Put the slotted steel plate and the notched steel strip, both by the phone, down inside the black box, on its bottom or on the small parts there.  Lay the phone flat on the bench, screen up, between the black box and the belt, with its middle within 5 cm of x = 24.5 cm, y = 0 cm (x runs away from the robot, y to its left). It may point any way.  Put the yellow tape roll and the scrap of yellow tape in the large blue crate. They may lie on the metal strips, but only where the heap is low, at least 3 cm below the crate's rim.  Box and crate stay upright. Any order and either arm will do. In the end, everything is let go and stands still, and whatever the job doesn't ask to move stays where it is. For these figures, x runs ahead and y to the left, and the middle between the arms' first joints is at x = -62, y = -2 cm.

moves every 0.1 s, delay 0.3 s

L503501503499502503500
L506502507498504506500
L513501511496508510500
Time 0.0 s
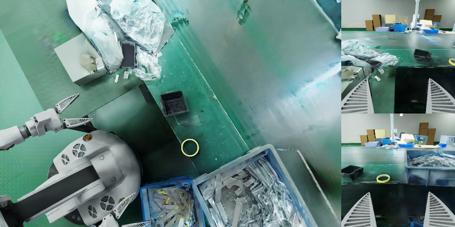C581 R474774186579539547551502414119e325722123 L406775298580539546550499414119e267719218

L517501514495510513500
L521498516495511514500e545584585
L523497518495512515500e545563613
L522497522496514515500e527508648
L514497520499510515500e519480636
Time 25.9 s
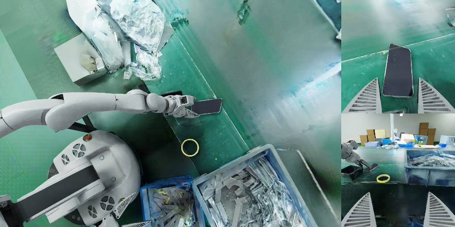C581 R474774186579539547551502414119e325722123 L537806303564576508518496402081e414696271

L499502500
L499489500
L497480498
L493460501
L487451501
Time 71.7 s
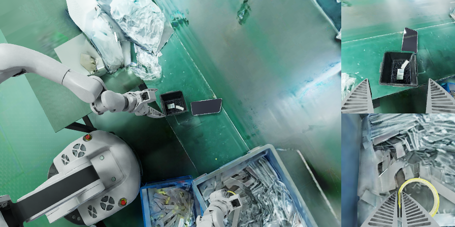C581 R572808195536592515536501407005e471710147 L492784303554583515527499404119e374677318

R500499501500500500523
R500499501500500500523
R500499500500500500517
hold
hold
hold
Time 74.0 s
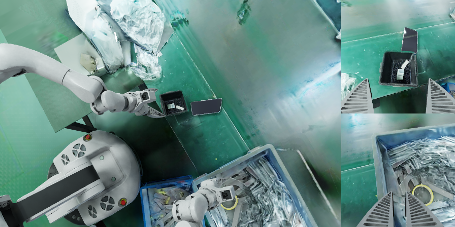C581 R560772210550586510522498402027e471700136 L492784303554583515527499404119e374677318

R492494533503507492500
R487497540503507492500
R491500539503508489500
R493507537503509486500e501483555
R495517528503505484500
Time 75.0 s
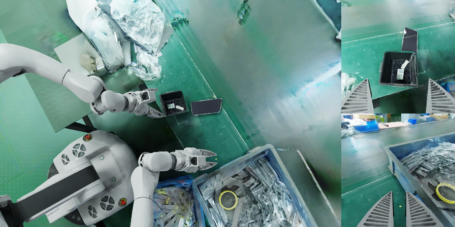C581 R554781236579561501500501400027e473689163 L492784303554583515527499404119e374677318

R510529497501500485500e484543526
R503528497500500489500e485534524
R500523503500499491500
R505523500501500491500
R503525498500500492500
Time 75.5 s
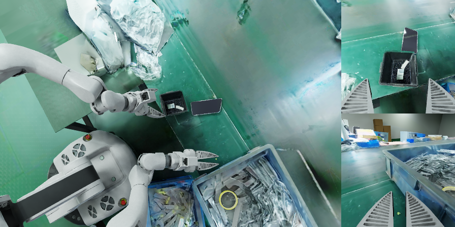C581 R559795234592540501500501400027e469707175 L492784303554583515527499404119e374677318

R500515499500499495500
R500513500
R504511500e492510506
R503512500e492508507
R501508503
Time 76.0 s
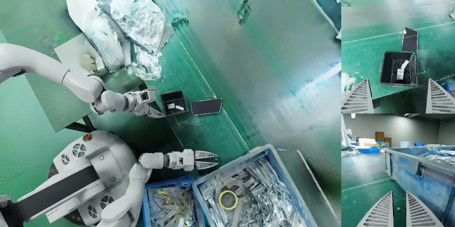C581 R561804234596529501501501400027e461724179 L492784303554583515527499404119e374677318

R501508500
R501509497
R501508498
R501508498
R501508498
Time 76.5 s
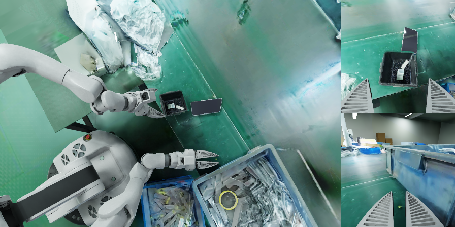C581 R562808235596528502501502400027e458729180 L492784303554583515527499404119e374677318

R500507498
R499504499
R499503499
R500502499
R500502499
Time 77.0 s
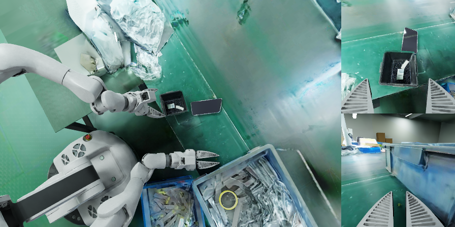C581 R563810235596528502501501400027e456732180 L492784303554583515527499404119e374677318

R499502499
R499502498
R499502498
R500501498
hold
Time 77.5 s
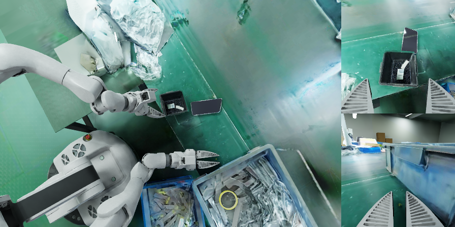C581 R563810235596528502501501400027e455732180 L492784303554583515527499404119e374677318

hold
hold
hold
hold
R500501500
R499503500
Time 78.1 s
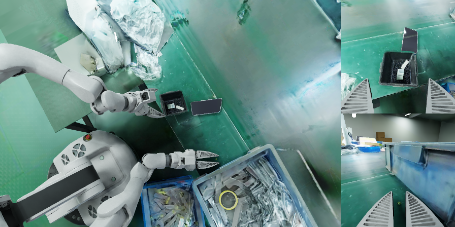C581 R563811234596529501501501400027e455732180 L492784303554583515527499404119e374677318

R499505500
R498507500
R498507500
R498506500
R498505501
R498505501
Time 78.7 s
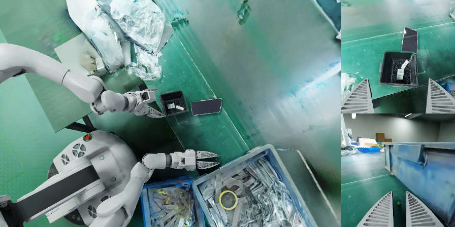C581 R563811234596528501501502400027e454734180 L492784303554583515527499404119e374677318

R498505501
R498505500
R498505500
R498505500
R498505501
